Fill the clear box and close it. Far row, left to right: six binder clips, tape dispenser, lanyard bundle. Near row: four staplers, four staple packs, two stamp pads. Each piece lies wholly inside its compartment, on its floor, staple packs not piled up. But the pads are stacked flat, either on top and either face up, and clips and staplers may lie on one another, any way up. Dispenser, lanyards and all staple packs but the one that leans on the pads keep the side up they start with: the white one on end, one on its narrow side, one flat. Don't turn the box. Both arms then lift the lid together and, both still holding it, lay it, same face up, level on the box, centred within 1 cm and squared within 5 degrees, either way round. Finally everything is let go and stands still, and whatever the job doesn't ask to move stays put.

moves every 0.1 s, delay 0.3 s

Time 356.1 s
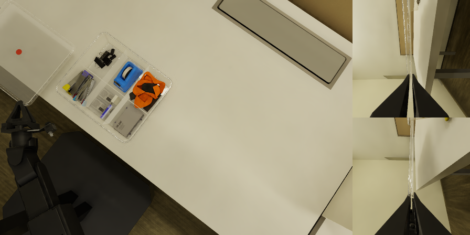C583 R378691289487501599502600499006e433682182 L345692313563502577498600499006e279632270

R502495496 L505494499
R501496496 L504496499
R501496496 L504496499
R501496496 L504496499
R501496497 L503497500
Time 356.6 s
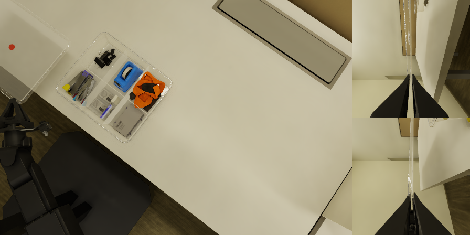C583 R379686289487500599501600500006e433682181 L345687313564501577499600500006e277625272

R500497498 L502497500
R499498499 L501498501
R499498499 L501499501
hold
hold
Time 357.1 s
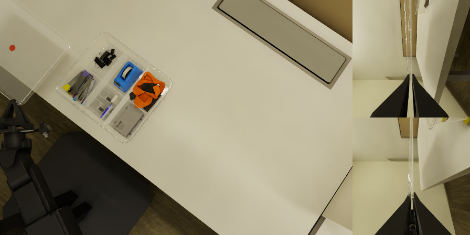C583 R379685288488500599501600500006e434682179 L346686312565500576500600500006e277626272

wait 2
R508499497 L508500497
R517499494 L517500494
R526499490 L526500490
R530498489 L530499489
R532497489 L533498489
R532497489 L534498489
R533497489 L534498489
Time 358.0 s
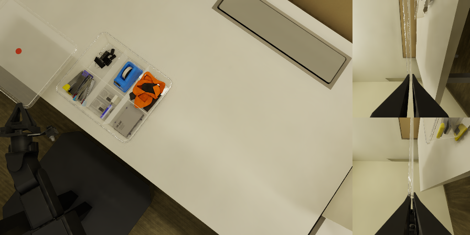C583 R387685284488500599502600500006e440682174 L354686308566501575498600500006e278628271

R533497489 L534498489
R533497489 L534497489
R533497489e518495481 L535497489
R534497489e517494480 L534497490
R533500487 L534498489
